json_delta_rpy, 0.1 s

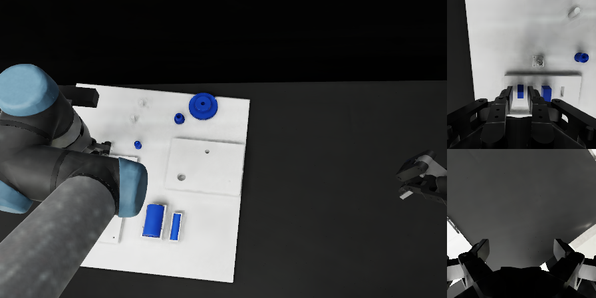R 337 -254 309, 1 -2 -100, -65 -76 1, 85. L 514 284 43, 0 0 -100, -12 -99 0, 22. Camera 224 19 848, 36 -1 -93, -2 -100 0

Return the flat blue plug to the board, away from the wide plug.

{"left": {"position": {"x": 0.0, "y": 0.0, "z": -0.8}}}
